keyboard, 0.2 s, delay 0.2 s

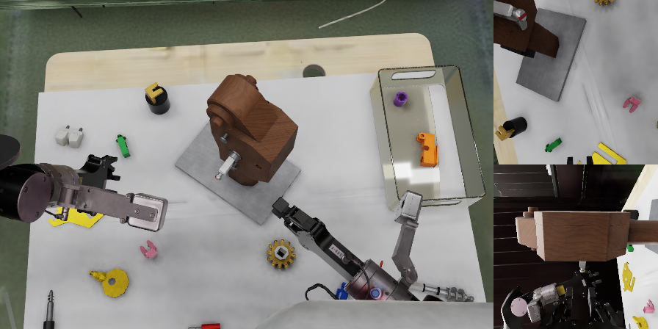R 53 756 187, -74 2 67, 1 100 -2, 20. L -219 821 245, 23 93 29, -21 34 -92, 18. Camera 964, 0 95 32, 100 0 0

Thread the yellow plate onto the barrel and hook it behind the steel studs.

L> a7 f6 s3 k3 q7 x1
